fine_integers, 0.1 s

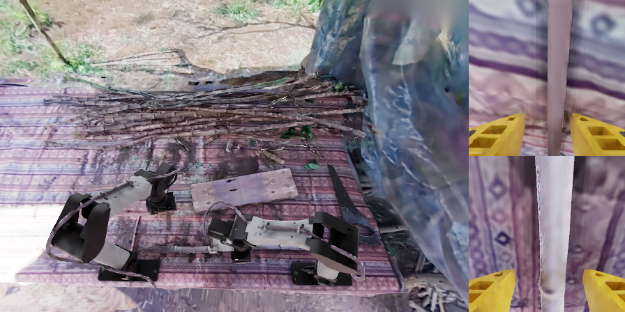R 78 -51 22, -1 -1 -100, 100 8 -1, 54. L 217 239 7, -2 1 -100, 22 -98 -1, 36. Camera -95 -19 957, 51 0 -86, 2 -100 1
7786,-5094,2178,21327,23030,-184,5444,21699,23857,651,-31142,-3403,331,3565

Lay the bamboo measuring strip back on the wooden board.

7797,-5055,1663,21343,23020,-181,4670,21699,23857,652,-31148,-3423,358,2748
